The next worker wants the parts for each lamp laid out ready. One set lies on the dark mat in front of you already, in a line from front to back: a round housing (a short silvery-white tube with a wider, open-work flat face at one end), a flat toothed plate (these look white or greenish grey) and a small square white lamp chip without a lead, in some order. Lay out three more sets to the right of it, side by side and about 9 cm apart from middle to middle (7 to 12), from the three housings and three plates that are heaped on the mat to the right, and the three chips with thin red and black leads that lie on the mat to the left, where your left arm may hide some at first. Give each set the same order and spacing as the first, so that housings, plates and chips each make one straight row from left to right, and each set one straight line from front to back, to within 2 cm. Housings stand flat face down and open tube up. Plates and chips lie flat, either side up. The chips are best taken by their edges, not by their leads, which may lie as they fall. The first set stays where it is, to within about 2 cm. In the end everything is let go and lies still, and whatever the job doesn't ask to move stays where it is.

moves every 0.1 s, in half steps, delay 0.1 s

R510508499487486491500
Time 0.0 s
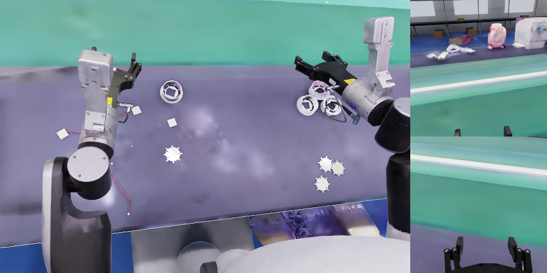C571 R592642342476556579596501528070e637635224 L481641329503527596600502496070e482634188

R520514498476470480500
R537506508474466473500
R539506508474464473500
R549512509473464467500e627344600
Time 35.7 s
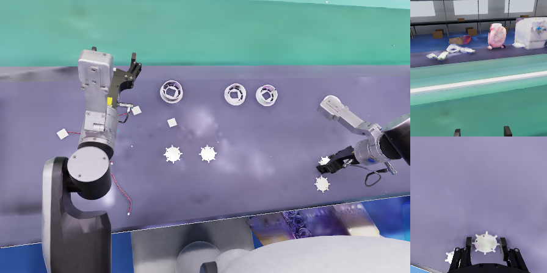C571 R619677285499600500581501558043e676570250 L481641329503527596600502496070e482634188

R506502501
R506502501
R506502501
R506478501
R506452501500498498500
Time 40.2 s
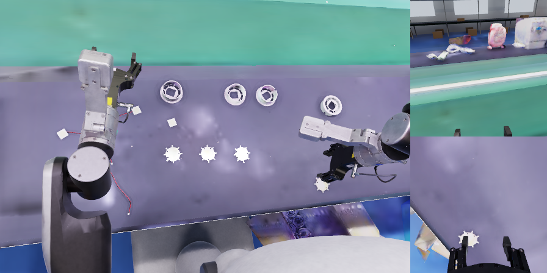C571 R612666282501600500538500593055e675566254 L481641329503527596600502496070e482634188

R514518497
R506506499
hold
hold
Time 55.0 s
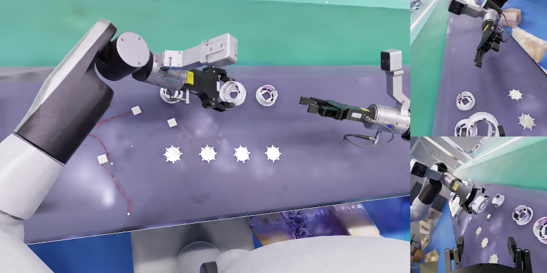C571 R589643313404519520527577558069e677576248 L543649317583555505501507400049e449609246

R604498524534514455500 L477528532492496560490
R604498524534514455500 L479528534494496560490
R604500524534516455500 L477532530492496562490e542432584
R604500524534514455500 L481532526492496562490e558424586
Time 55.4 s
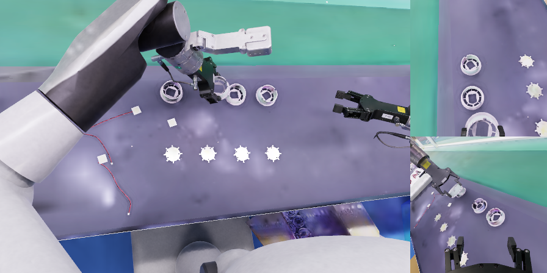C571 R610645318417543536555547569069e680568233 L537657323551586503504501400049e454600259

R602500522532514455500 L484544523496498540490
R600500521532514455500 L492556517500500516490
R577498513525510466500e497470468 L493562507
R555498509518508476500e498474484 L500554498
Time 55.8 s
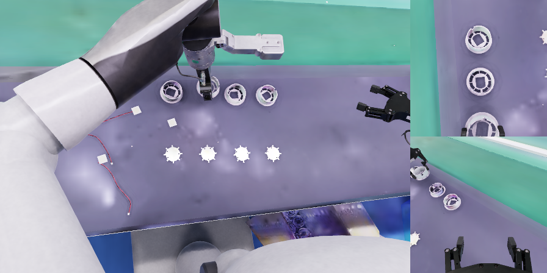C571 R630645323438556555571510570069e681563222 L534666327530595502506500400049e462594269

R526506498507504487500 L500538496e508500503
R506502497 L500526496e503494506
L498510502
hold
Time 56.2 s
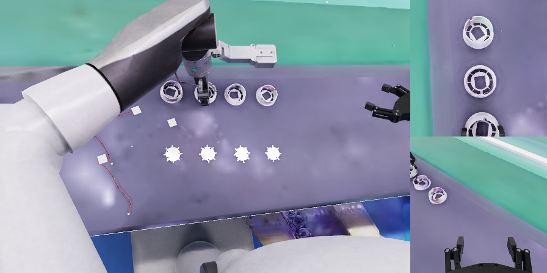C571 R636646323444557560573500568069e680560220 L534673327529596501506500400049e463595269

hold
hold
hold
L500500500500500500515
L500500500500500500515
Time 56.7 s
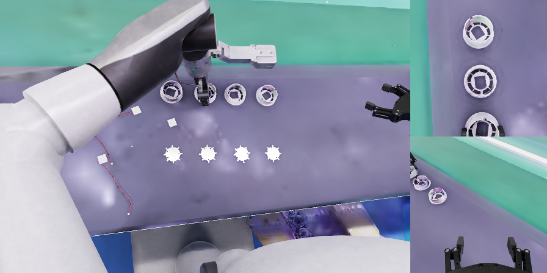C571 R636645323444557560573500568069e680560220 L535674327529596501506500400051e463595269

L500500500500500500512
hold
hold
hold
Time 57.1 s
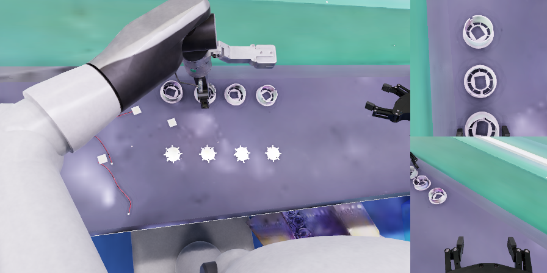C571 R636645323444557560573500568069e680560220 L535674327529596501506500400063e463595269

hold
L500480500
L500458500500498502500
L473444491497486510465
L447442485495476516465
L414464474494472520475
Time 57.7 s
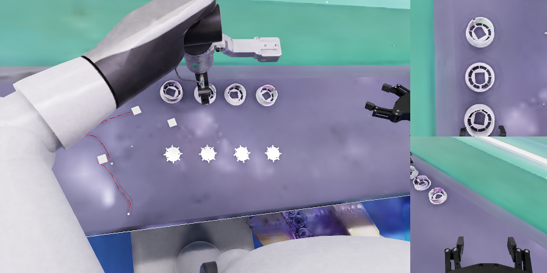C571 R636645323444557560573500568069e680560220 L531666326524597501513498401044e460591269

L395486464496474520493e439462470
L381500459496474520500e433464462
L377500462496472520500
L385500461494472520500
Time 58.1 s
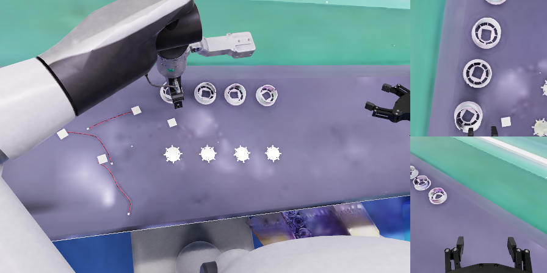C571 R636645323444557560573500568069e680560220 L510663319511599502532498405028e450584264

L395502462494474518500
L430516477499484512500
L454526494501492508500
L487522493
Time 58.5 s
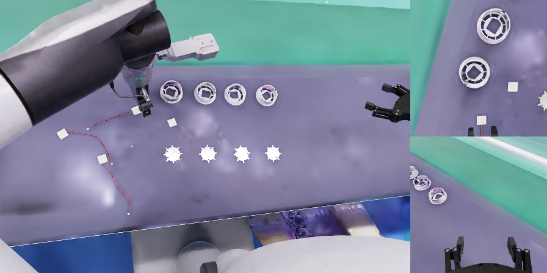C571 R636645323444557560573500568069e680560220 L494665313501600500546500411028e442576259

L496510496
hold
hold
L498520498500502502500
L496540498
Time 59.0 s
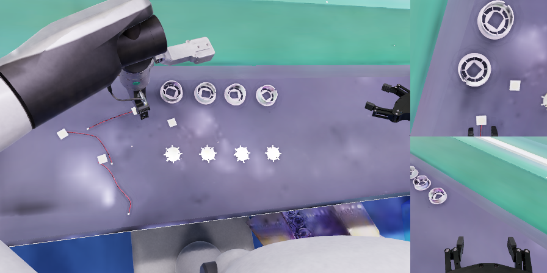C571 R636645323444557560573500568069e680560220 L492667313500600500546500411028e442578259

L498546496
L500542496498502500500
L502528498
L500518498
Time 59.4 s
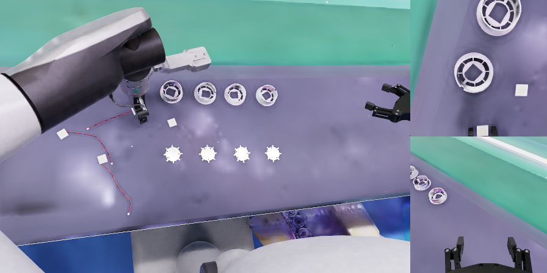C571 R636645323444557560573500568069e680560220 L492675312500600499545499411028e444581259

L500508500500500500495e503488506
L500504500500500500495e503484508
L498504500500502502495
L496504500500502502495
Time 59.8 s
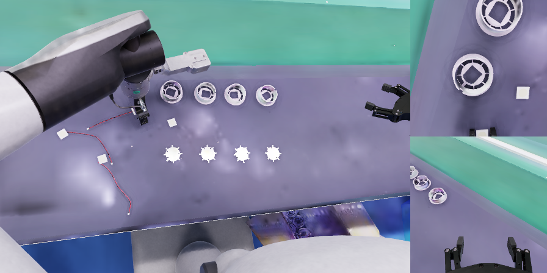C571 R636645323444557560573500568069e680560220 L493677312501600499545499411024e444580260

L496504500500500502495
L496504500500500500495
L496502500500500500495
L496502500500500500495
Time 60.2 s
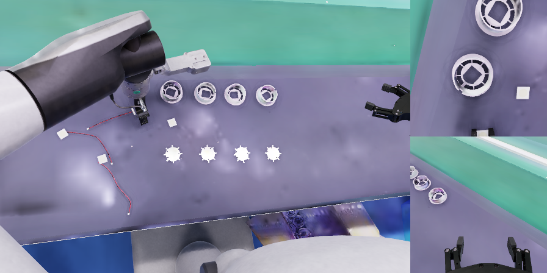C571 R636645323444557560573500568069e680560220 L493677312500600499545499410018e444580260

L498502500500500502495
L498502498500500502495
L498502498500500500508
hold
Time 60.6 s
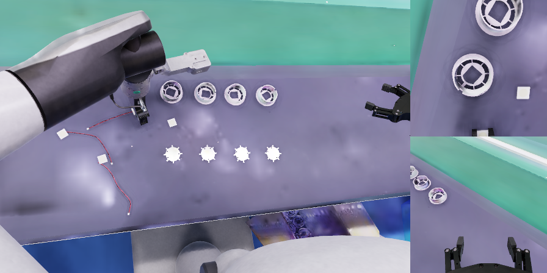C571 R636645323444557560573500568069e680560220 L493677312500600499545499410017e444580260

hold
hold
hold
L498480498
L498458498
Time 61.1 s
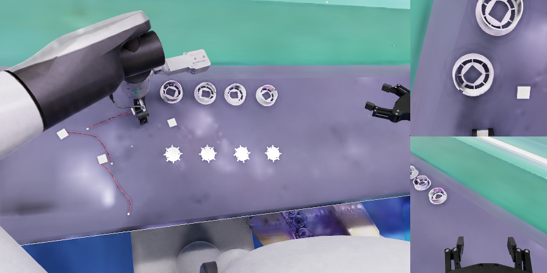C571 R636645323444557560573500568069e680560220 L492677312500600499545499411017e444579260

L516424501
L530406501502500500500
L577434497
L607470496504500500500
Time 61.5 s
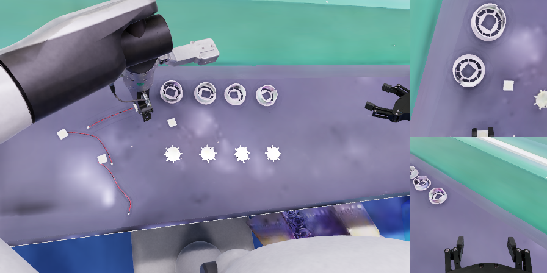C571 R636645323444557560573500568069e680560220 L496664311500600498546498411017e445572262

L626490488
L630492488e594464565
L628496488500502502500e595482557
L624498490
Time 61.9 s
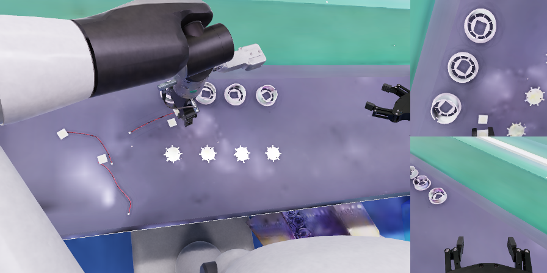C571 R636645323444557560573500568069e680560220 L520662309500600499547499412017e459564273

L591528490
L561558490
L527564492e543512514
L513554493e535496511
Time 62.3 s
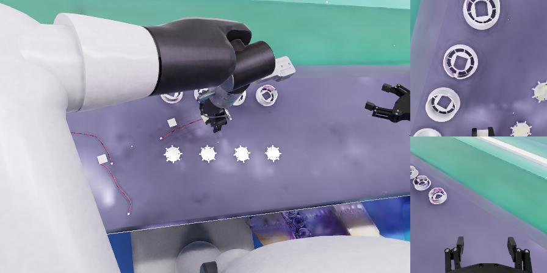C571 R636645323444557560573500568069e680560220 L535669307500600499547500412017e472568280

L500532500
L502520500
L504508498e512488503
L504502496e510482503
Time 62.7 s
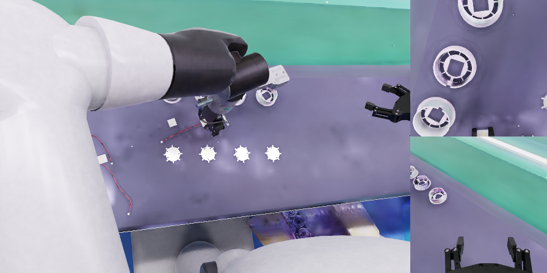C571 R636645323444557560573500568069e680560220 L535676307499600499547500412017e477568281

L504496500
L506496497
L506496497
L504496498
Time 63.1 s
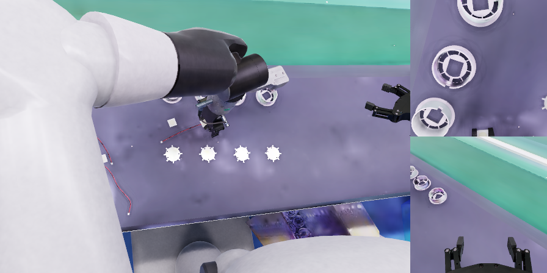C571 R636645323444557560573500568069e680560220 L535676307499600499547500412017e478566281

L504498498
L504498498
hold
hold
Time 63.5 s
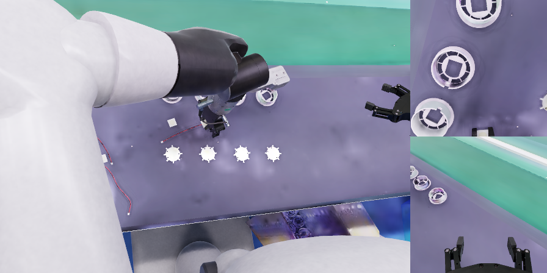C571 R636645323444557560573500568069e680560220 L536676307499600499547499412017e478566281

hold
hold
L500500500502498500514
L500500500500498500511
L500500500500500500507
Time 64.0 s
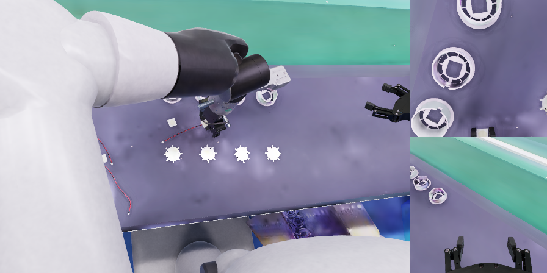C571 R636645323444557560573500568069e680560220 L536676307500600500547500412024e478566281

hold
hold
hold
L500478498
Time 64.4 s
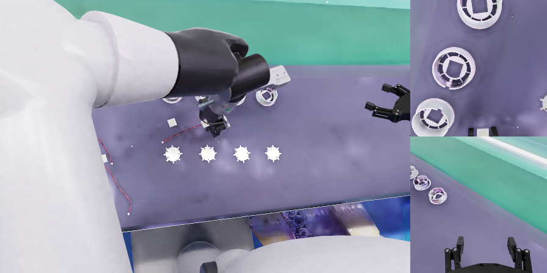C571 R636645323444557560573500568069e680560220 L536676307499600500547500412028e478565281

L500454498500500498500
L474434502505496494500
L446426497507494493500e441418470
L406452491507492493500e416428454
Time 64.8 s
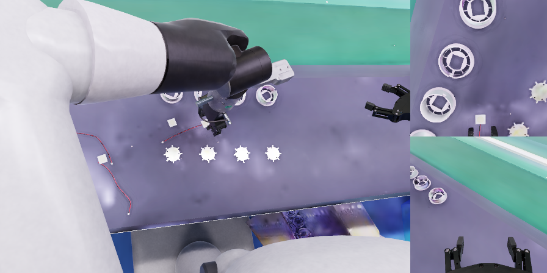C571 R636645323444557560573500568069e680560220 L533667306502600500548499412028e472560279

L377480488507494495500
L365500479503492492500
L368500478503492492500
L368498478505490492500
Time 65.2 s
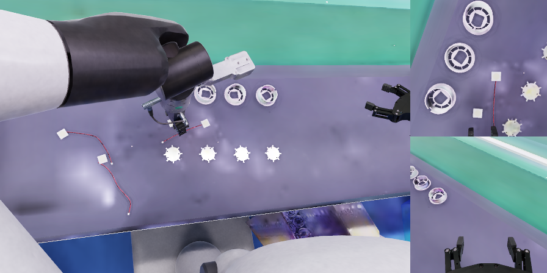C571 R636645323444557560573500568069e680560220 L510663303508600505551500414028e452552266

L368498478505490492500e392522385
L368498478505490492500e401536374
L372502476503490490500
L372500478505490490500
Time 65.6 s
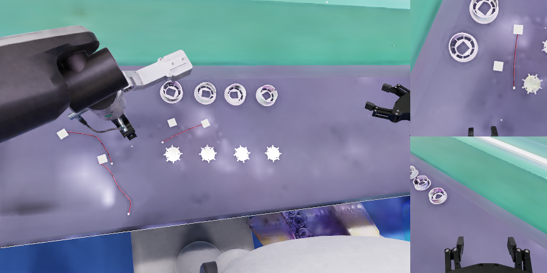C571 R636645323444557560573500568069e680560220 L484663299512599509555501416028e433555245

L367498481505490490500e451536375
L373498482505490492500e463550380
L377502480505488492500
L423518489505492494500
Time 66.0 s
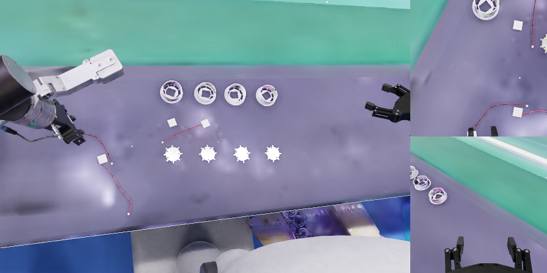C571 R636645323444557560573500568069e680560220 L459663295518598512558500419028e425560223

L460532498502494496500
L488524499
L492510497e500512500
Le498512496
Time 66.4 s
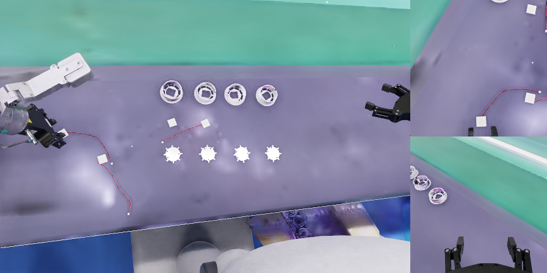C571 R636645323444557560573500568069e680560220 L451666294520597515560500420028e424563219

L498504498
L498502498
hold
hold
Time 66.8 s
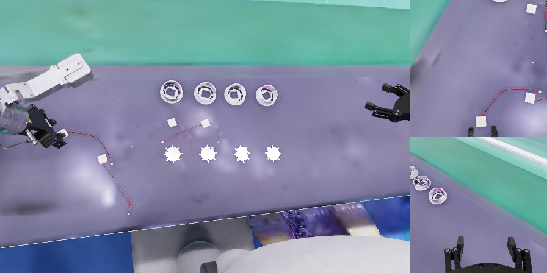C571 R636645323444557560573500568069e680560220 L451667294520597514561499420028e424564218

hold
hold
hold
L502520500
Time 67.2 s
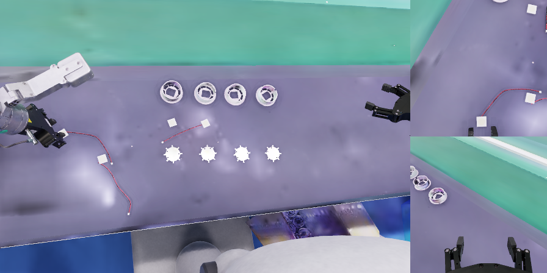C571 R636645323444557560573500568069e680560220 L451667294520597515561500420028e424564219

L506538503500502502500
L510546503
L510542503
L506530501e501518512
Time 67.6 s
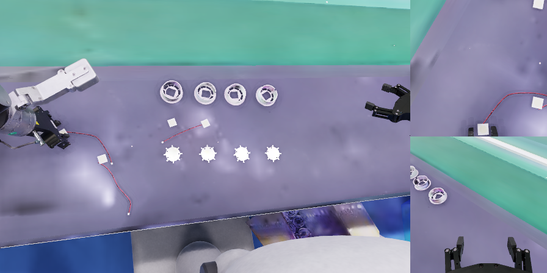C571 R636645323444557560573500568069e680560220 L452673295519597515560500420028e424564222

L504518498e500518502
L504510496498500498495
L502506498500500500495
L500504500500500500495
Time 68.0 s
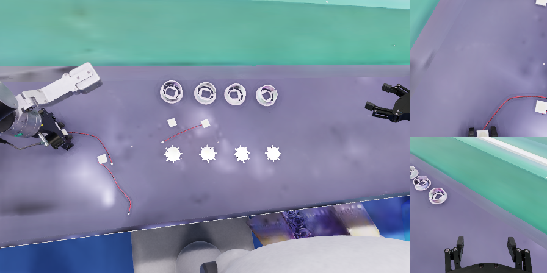C571 R636645323444557560573500568069e680560220 L453676295519597514560500420026e424567224

L500504498500500500495
L500504498500500500495
L498504498500500500495
L498504498500500500495
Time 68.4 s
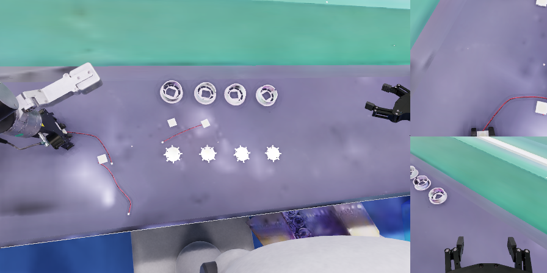C571 R636645323444557560573500568069e680560220 L453676296520597515560500420018e424567224

L498502498500500500495
L498502498500500500495
L498502498498500500495
L498480498498500502508
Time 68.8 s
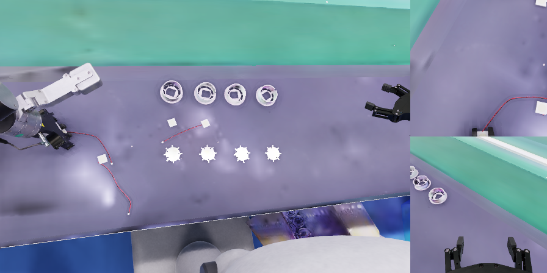C571 R636645323444557560573500568069e680560220 L453676296520597515560500420017e424566224

L498458500
L523424508502496498500
L541406512504494498500
L587434518504494496500
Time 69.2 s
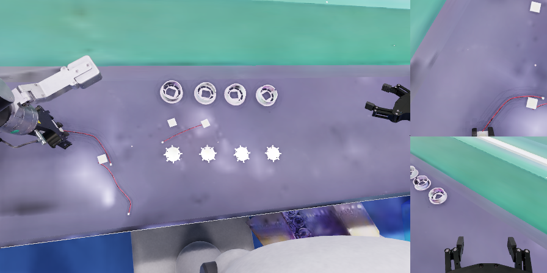C571 R636645323444557560573500568069e680560220 L454667295518598513562499421017e424565222

L621472521502494496500
L637494517500496498500
L637498513500498500500e517526576
L637498513500498500500e525534581
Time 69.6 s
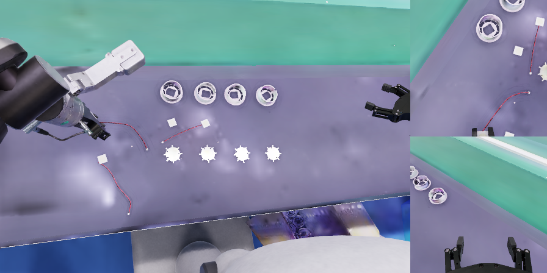C571 R636645323444557560573500568069e680560220 L476662299517597516567500426017e426565229

L642500511500498498500
L640498511500498498500
L640498511500498496500
L639498513500496498500
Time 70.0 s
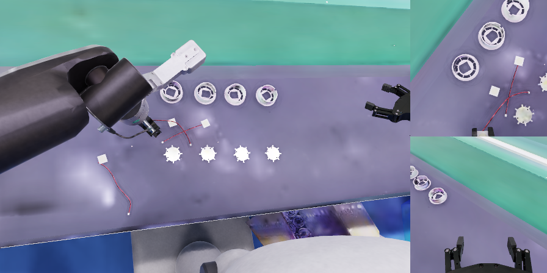C571 R636645323444557560573500568069e680560220 L502662301516597517571501429017e433572246

L637496515500496498500
L639496515500496498500e589506597
L637496517500496498500e600502590
L635494517502496500500
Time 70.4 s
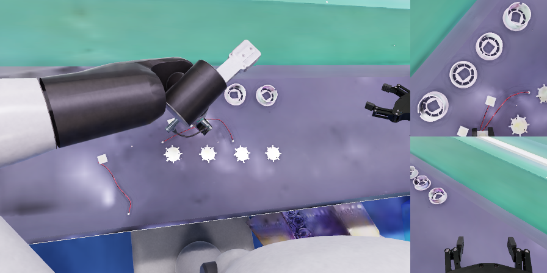C571 R636645323444557560573500568069e680560220 L528662304516597517574500433017e449577265

L637494517502496498500
L639494515500496498500
L637496515500494498500
L637496515500494498500e622536530
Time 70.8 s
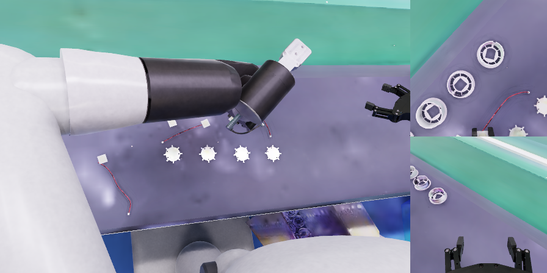C571 R636645323444557560573500568069e680560220 L557662308514597518578500437017e474580278

L637496513500494498500e625540516
L612524503
L582550502500498498500
L538560500
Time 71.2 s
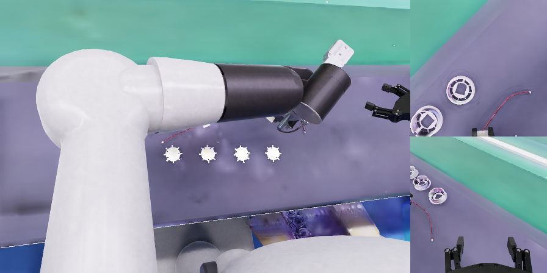C571 R636645323444557560573500568069e680560220 L577665311514597520580501439017e492586281

L516554496e518552482
L504538498e502546482
L505526492
L506508497
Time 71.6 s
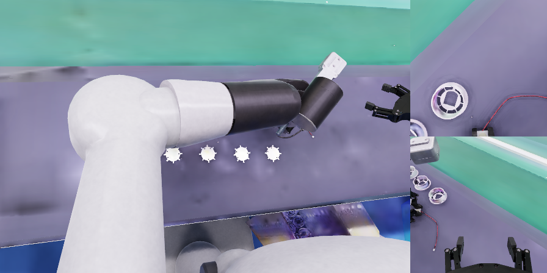C571 R636645323444557560573500568069e680560220 L580675311514597520580501440017e497594278

L506500499
L506496499
L504496498
L504496498
L504496500
L502496500
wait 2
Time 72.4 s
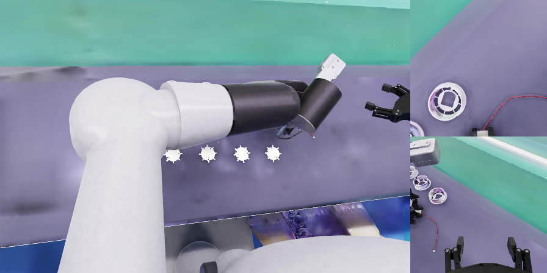C571 R636645323444557560573500568069e680560220 L580676310514597519580500440017e498595278

hold
hold
L500500500498500500514
L500500500500500500511
L500500502500500500507
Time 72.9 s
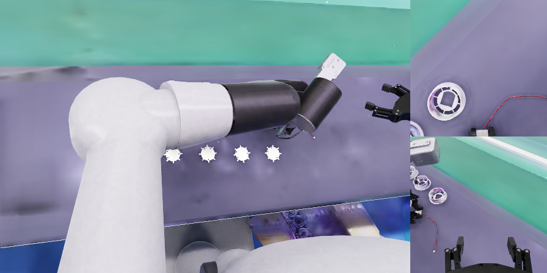C571 R636645323444557560573500568069e680560220 L580676310514597519580500440024e497594278

hold
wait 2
L500478500500498500500
L500458500
L480436496500484500500
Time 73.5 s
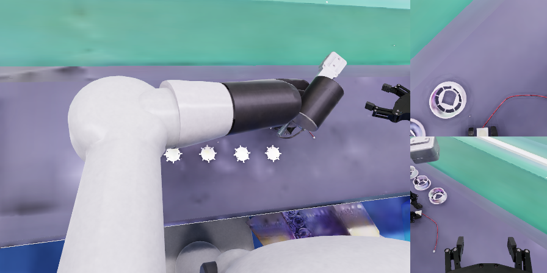C571 R636645323444557560573500568069e680560220 L580673310514597519580500440028e496594278

L455428490498472500500
L418454478496470500500
L390484472496470500500
L375502466496468500500
